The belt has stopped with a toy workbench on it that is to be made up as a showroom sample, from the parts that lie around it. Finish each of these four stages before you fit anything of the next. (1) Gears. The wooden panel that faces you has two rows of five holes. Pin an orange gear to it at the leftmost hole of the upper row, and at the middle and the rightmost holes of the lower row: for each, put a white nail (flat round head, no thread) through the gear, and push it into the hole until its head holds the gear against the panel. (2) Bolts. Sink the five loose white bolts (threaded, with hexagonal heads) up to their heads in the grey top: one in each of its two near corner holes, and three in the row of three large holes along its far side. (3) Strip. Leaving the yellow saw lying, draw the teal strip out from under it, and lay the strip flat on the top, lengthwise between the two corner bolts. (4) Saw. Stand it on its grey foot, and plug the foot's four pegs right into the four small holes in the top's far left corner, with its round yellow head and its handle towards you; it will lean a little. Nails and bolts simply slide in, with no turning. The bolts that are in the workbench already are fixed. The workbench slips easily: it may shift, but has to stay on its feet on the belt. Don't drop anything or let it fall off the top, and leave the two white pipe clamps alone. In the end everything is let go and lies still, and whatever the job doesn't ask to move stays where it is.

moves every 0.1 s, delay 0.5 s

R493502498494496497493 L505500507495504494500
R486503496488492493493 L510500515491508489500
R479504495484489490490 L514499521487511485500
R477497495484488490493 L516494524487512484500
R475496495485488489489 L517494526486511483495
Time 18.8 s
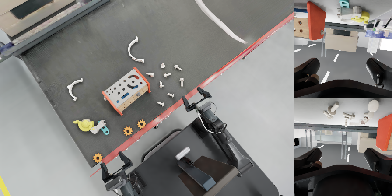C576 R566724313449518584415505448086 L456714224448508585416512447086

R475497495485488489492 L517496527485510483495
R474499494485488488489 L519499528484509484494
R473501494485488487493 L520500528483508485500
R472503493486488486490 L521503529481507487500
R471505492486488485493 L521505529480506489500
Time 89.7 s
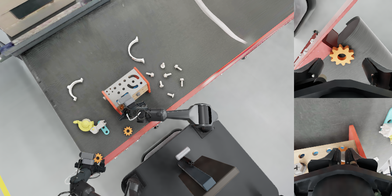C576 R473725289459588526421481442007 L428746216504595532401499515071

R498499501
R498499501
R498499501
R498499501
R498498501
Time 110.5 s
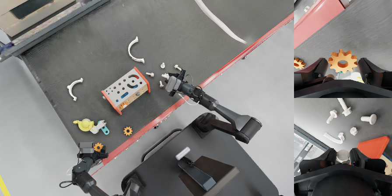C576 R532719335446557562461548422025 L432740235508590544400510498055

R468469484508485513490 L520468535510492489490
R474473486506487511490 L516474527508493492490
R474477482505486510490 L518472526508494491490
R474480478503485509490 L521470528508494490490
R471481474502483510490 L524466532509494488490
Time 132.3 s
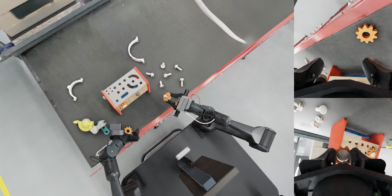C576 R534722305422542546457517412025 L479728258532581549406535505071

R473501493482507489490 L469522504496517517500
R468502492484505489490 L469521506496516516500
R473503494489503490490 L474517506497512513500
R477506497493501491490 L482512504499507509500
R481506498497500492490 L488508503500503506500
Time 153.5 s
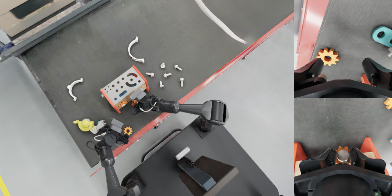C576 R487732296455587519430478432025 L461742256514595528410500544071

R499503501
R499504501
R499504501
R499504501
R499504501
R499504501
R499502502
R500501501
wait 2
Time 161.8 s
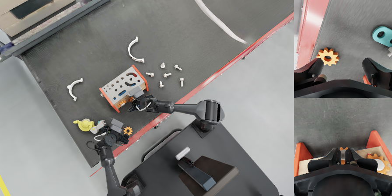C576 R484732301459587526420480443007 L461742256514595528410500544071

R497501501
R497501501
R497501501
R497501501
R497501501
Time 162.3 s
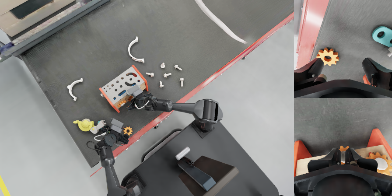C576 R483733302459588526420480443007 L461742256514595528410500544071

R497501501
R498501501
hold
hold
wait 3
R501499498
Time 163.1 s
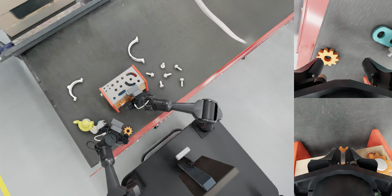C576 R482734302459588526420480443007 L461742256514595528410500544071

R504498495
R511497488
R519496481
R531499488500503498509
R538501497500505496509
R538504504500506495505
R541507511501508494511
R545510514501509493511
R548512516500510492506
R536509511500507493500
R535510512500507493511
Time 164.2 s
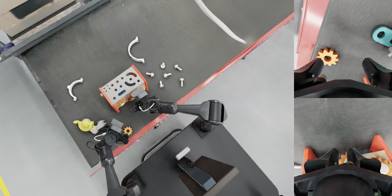C576 R490734300461588526418480446015 L461742256514595528410500544071

R538513515501508492511
R545516519501510491507
R535512513500508492500
R533512516500509493510
R533513521501511492509
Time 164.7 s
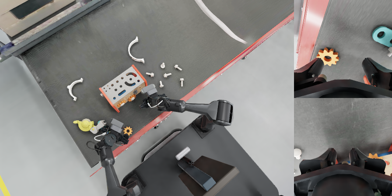C576 R504736305468590530412484455027 L461742256514595528410500544071

R537516524501512491505
R530514518501510492500
R524513517500508493500
R519512517500507493500
R517512517500506493500
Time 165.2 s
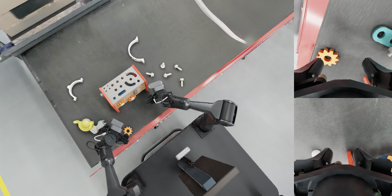C576 R515739312476591534407489464043 L461742256514595528410500544071

R514512514500505493500
R512510511500504494500
R511509509500504495500
R510509508500503495500
R510508508500503495500
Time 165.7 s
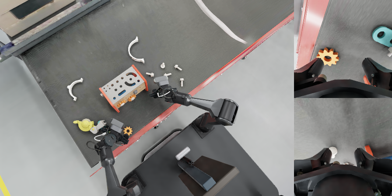C576 R523742321484591537403493476045 L461742256514595528410500544071

R510508507500503495500
R510508507500503495500
R509508504500503495500
R508507501499502495500
R507506499499501495500
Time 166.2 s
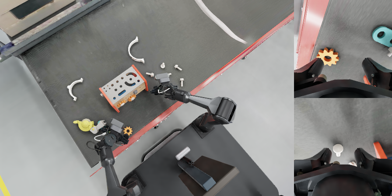C576 R525743326487591539402495480045 L461742256514595528410500544071

R507506498499501495500
R507506498499501495500
R508506498499501495500
R508506498499501495500
R508506497499501495500
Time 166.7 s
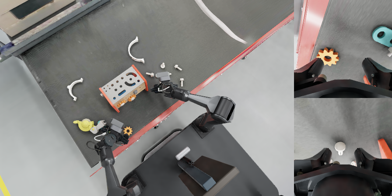C576 R526744328489591540402495483045 L461742256514595528410500544071

R508506497499501495500
R508506497499501495500
R508506497499501495500
R508506497499501495500
R508506498499501495500
R507505498499501496500
R505503498
R503502498
R503502499
R503502499
R503502499
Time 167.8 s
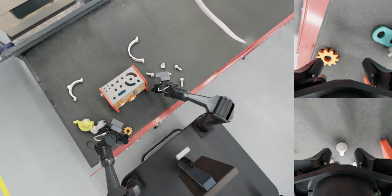C576 R526745329491591540401497484045 L461742256514595528410500544071

R503502499
R503501499
R503501499
R502501499
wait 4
R500509503 L513503499
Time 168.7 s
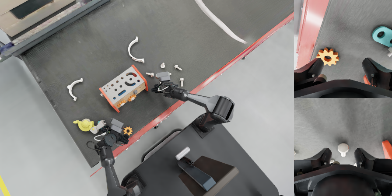C576 R527745328493592539401499484045 L461742256514595528410500544071

R499517507 L525506498
R498515506500501500500 L522505499
R498514506 L521505501
R498511506 L518506503
R499509506 L516506503
R499506504 L510508504
R500502502 L505509505
L503510505
L503510505
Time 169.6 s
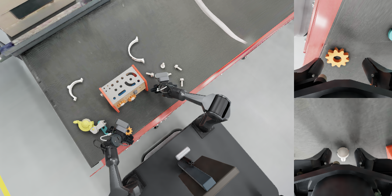C576 R527750330494592539401500485045 L469745255515595527410502544071

L503507504
L502507504
L502507504
L503509504
L503507504
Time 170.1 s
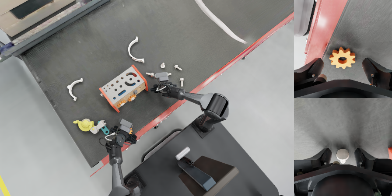C576 R526752331494592539401500485045 L472749256514595528410500544071

L502504503
L502502503
L502501502
L502501502
L502500501
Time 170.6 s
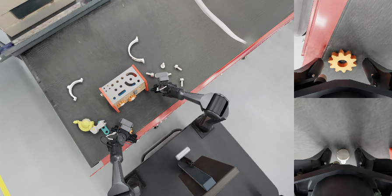C576 R527752331494592539401500485045 L473752257514595528410500543071

L501500501
hold
L501500501
L501500501
L501500501
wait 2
R500500500500500501460 L501500501501500500460
R500500500500500501460 L501500501501500499460
R500500500500500500469 L501500501500500499460
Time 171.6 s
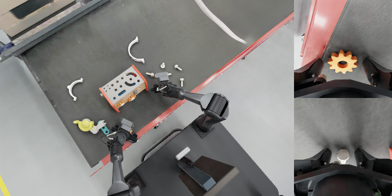C576 R527752331494592539401500485045 L473753258514595528410500543071

R500500500500500500475 L500500500500500500460
R500500500500500500475 L499500500500500500460
R500500500500500500475 L499500500500500500460
R501488495
R503476489500499500490
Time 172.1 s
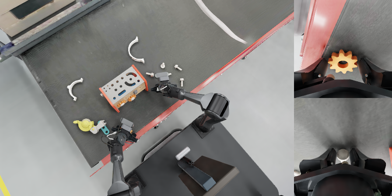C576 R527752331493592539401499485025 L473753258514595529410500544055

R508473484503493501490
R512476482506487501490
R513484483509481503490
R511488485511478504490
R506490487512476505490
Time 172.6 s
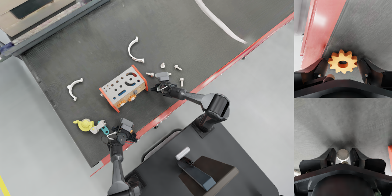C576 R527750331492591540401498485025 L473753258514595529410500544055

R502491488512475505490
R498491488513475505490 L499488496
R495492488513475505490 L498476493500499499490
R491491488513476505490 L502471497501494495490
R488491488513476505490 L506470503502489491490
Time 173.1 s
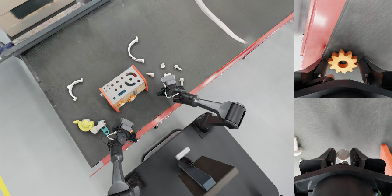C576 R533741324481587546405496469025 L473753258514595529410500544055

R486490487513476506490 L510474510503485487490
R484490486513476506490 L514476514503482483490
R481489484513476506490 L516475517503481481490
R479488483512476506490 L516474518503481481490
R477487481512476506490 L516473518503482480490
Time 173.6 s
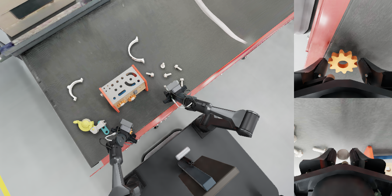C576 R535738319460576550420497440025 L474748257516594529409502541055

R476487480511476506490 L516472518503482480490
R474486479511475506490 L517470518504483479490
R473485478511476506490 L517468519504483478490
R472484477511476507490 L516466519504484477490
R472483477510476507490 L516464519504484477490
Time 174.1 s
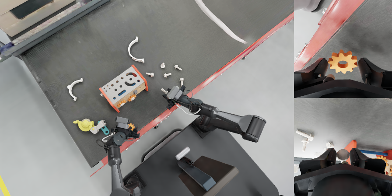C576 R531733314439564548442506419025 L478740263527589537404521519055

R471481477509476508490 L516462518503485476490
R470481476508477508490 L517460518503486476490
R468480476508476508490 L516458518504487475490
R466479477507476508490 L516457517504488475490
R465478478506476508490 L515454517504488474490
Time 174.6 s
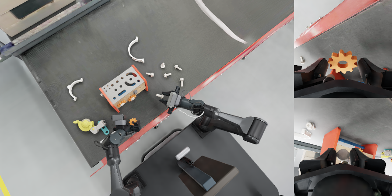C576 R523728307423552536470519407025 L483732270537579549410544496055

R466479479505478508490 L514454515504490475490
R474484485502484507490 L512462511504493480490
R476487487501486507490 L512466508504495482490
R476489489500487507490 L511468507504496483490
R476489490500488507490 L511468507504497483490
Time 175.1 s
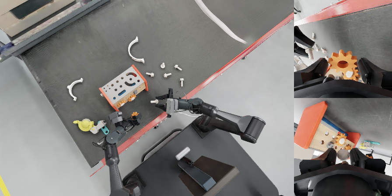C576 R514721298411543516499534406025 L487721278546566559429567480055

R481494494498492506490 L510476505504498487490
R486498497496496505490 L509485503504500491490
R489501498495498505490 L508491501503501493490
R490501500494500505490 L508496500503502494490
R490502500494500505490 L507498500502502495490
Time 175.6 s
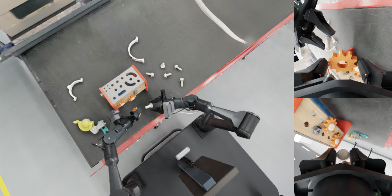C576 R506718292408538498520543412025 L489712282550555567448581473055

R491503500493501505490 L506498500502502495490
R491500500493501505490 L506495500502501496490
R492497500493501505490 L506492500503501496490
R492494499493501506490 L506490500503501496490
R492493499493501505490 L507489500503502496490
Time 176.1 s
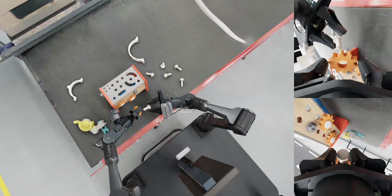C576 R504720290408538493526547415025 L490711284552551569454584473055

R492493499493501505490 L507489499503502495490
R492493499493501505490 L507489499503502496490
R492493499493501505490 L508489499502502496490
R492493499493501505490 L508489499502502496490
R492493500493501505490 L507489499502502495490
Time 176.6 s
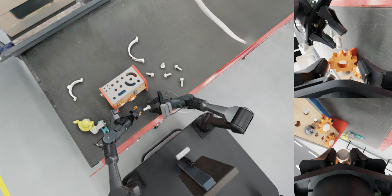C576 R504722290408538493526547415025 L489713284552551569454584472055

R492493500493501505490 L507489499502502495490
R493493500494501504490 L507489499502502496490
R494494500495501504490 L508489499502502496490
R494494500495501504490 L508489499502502495490
R494494500495501504490 L507489499502502496490
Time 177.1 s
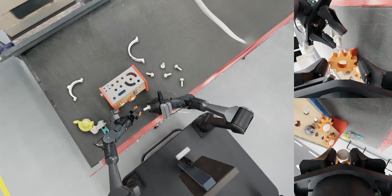C576 R504722290407537493525546415025 L489713284552550569454585473055

R494494500495500504490 L507489499502502496490
R494494500496500504490 L507489499502502495490
R494493500496500504490 L507489499502502495490
R494493500496501504490 L507489499502502496490
R495493500496501504490 L508488499502502496490
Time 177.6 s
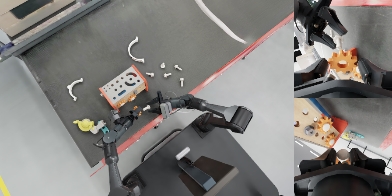C576 R503722290407537493525545414025 L489714284552550569454585473055

R495494500496501504490 L508488499502502496490
R495494501496501503490 L507488499502502496490
R494493500496501503490 L507487499503502496490
R493492500495501503490 L508486499503502496490
R493492501495501503490 L508487499503502496490
R494492502496501504490 L508487499503502496490
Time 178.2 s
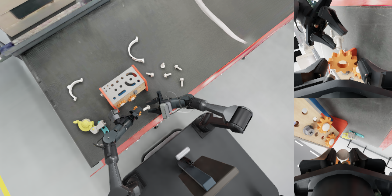C576 R503722290407536492525545414025 L489714284552550569454585472055

R494493502496501504490 L508487499503502496490
R494493501497501503490 L508486498503502496490
R494493500496501503490 L508487498502502496490
R494493501496501504490 L507488498502502496490
R494493502496501504490 L507488498502502496490
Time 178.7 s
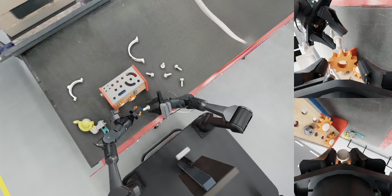C576 R503722290407536492525544414025 L489714284552550569455585472055

R494493501496501504490 L508488498502503497490
R494493501496501504490 L508488498502503497490
R494493501496501503490 L507488498502503497490
R494493501496501503490 L507488498502503497490
R494493501496501504490 L507488498502503497490
R494493501496501504490 L508488498502503497490
R494493501496501504490 L508488498503503497490
R494493501496501503490 L506489498502502497490
R494493501496501503490 L505490499502502498490
R494493501496501504490 L505490499502502498490
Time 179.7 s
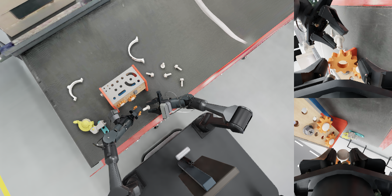C576 R503722290407536492525545414025 L489713284552550570455585472055

R494493502496501504490 L505490499502502498490
R494493501496501504490 L505490499502502498490
R494492501496501504490 L505490499502501498490
R494493501496501504490 L504492499
R494493501496501503490 L503494500
R494493501496501503490 L502495500
R494493501496501504490 L502496500
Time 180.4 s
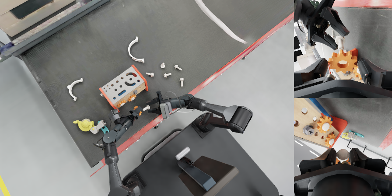C576 R503722290407536492525545414025 L490713284553549569456586473055

R494492501496501504490 L502496500
R494493501496501504490 L502496500
R494493501496501504490 L502496500
R494493501496501504490 L502496500
R494492501496501504490 L502497500
R494493501496501503490 L502498500
R494493501495501503490
R494493501495501504490
R494493501496501504490
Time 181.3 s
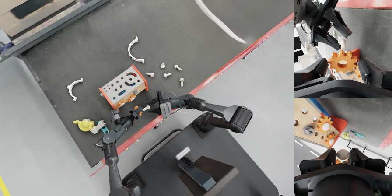C576 R503722290407536492525545414025 L490711284554548569457586474055

R494493501496501504490
R494493500496501504490
R494493501496501504490
R495493501496501504490
R495494501496501503490
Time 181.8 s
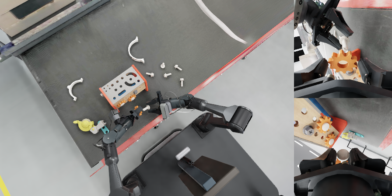C576 R503722290407536492525545414025 L491711284554548570457587474055

R495494500496501503490
R495494500495501504490
R495494500495501504490
R495494500496501503490
R495494500496501503490
R495494500496501503490
R495494501496501503490
R495494501496501503490
R495494501495501503490
R495494501495501504490
R495494501496501504490
R495494500496501504490
R495494500496501503490
R495494500495501503490
R495494501495501503490
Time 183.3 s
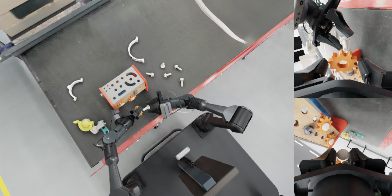C576 R503722290407536492525545414025 L491711284554547569457587474055

R494493501495501503490
R493492501496501503490
R493492501496501504490
R494492502496501504490
R494493502496501503490
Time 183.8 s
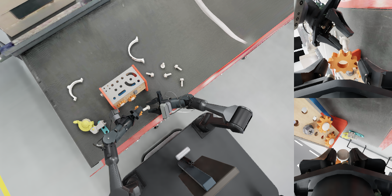C576 R503722290407536492525545414025 L491711284554547569457587474055

R494493502496501503490
R494493501496501504490
R494493502496501504490
R494493502496501504490
R494492501496501504490
R494492501496501504490
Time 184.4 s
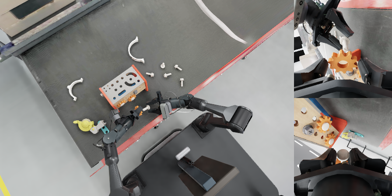C576 R503722290407536491525545414025 L491711284554547569457587474055

R494492501496502504490
R494493502496502504490
R494493502496501504490
R494493502496501503490
R494493501496501503490
R494493501496501503490
R494494501496501503490
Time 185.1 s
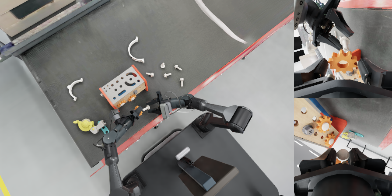C576 R503722290407536492525545414025 L491711284554547569457587474055

R495494502496501503490
R495494502496501503490
R495494501496501504490
R495494501496501504490
R495494501496501504490
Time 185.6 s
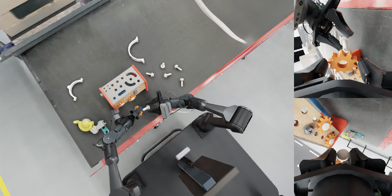C576 R503722290407536492525545414025 L491711284554547569457587474055

R495494501495501503490
R495494501495502503490
R495494501495502504490
R495494501495501504490
R495494501496501503490
R495494500496501503490
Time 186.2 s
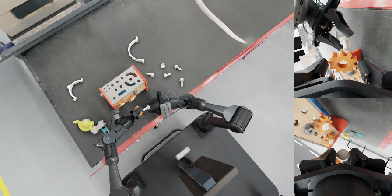C576 R503722290407536492526546415025 L491711284554547569457587474055

R495494501495501503490
R495494501495501503490
R495494501496501503490
R495494501496501504490
R495494501496501504490
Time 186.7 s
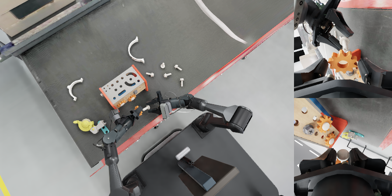C576 R503722290407536492525545414025 L491711284554547569457587474055

R495494501496501503490
R495494501496501503490
R495494501495502503490
R494493501495501503490
R494492502495501503490
R494492502496502504490
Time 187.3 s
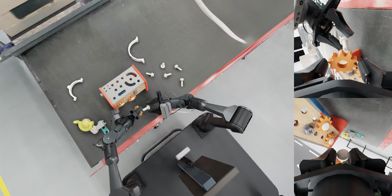C576 R503722290407536492525545415025 L491711284554547569457587474055

R493492502496502504490
R494492502496501504490
R494493502496501503490
R494493502496501503490
R494493501496501503490
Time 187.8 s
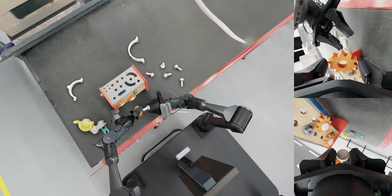C576 R503722290407536491526544414025 L491711284554547569457587474055

R494493502496501504490
R494493502496501504490
R494493502496501504490
R494493502496501504490
R494492502496501504490
